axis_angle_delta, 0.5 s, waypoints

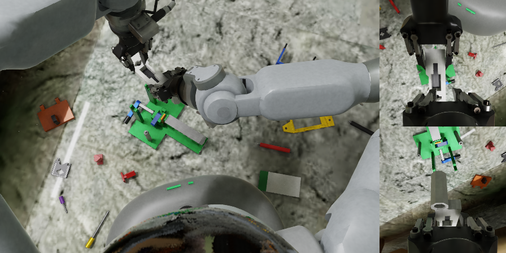R 450 13 441, 51 39 -77, -52 85 8, 44. L 480 50 481, -8 3 -100, -52 85 7, 30. Camera 115 -5 1261, 24 -5 -97, -20 -98 0

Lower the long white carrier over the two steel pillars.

right position: 0.0 0.0 0.0; gripper: 0.0
left position: -0.2 -0.1 -3.6; rotation: -0.77 0.39 0.51 1.2; gripper: 2.9
